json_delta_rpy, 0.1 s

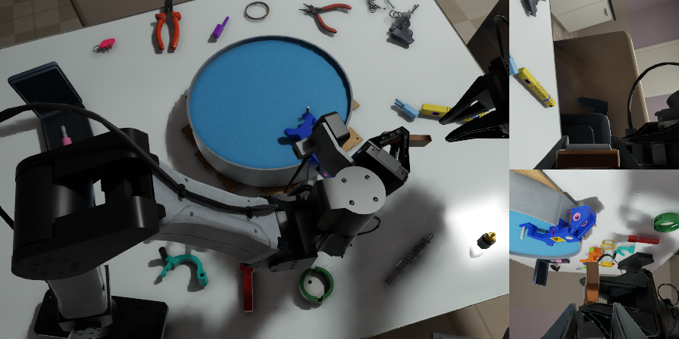R 280 -186 198, -13 73 -67, -96 -25 -10, 24. L 265 -112 178, 87 -47 -15, -1 -32 95, 26. Camera -88 -1 737, 46 12 -88, 13 -99 -7

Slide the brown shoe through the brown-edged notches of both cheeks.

{"left": {"position": {"x": 0.4, "y": 0.0, "z": 0.5}, "grip": 0.14}}
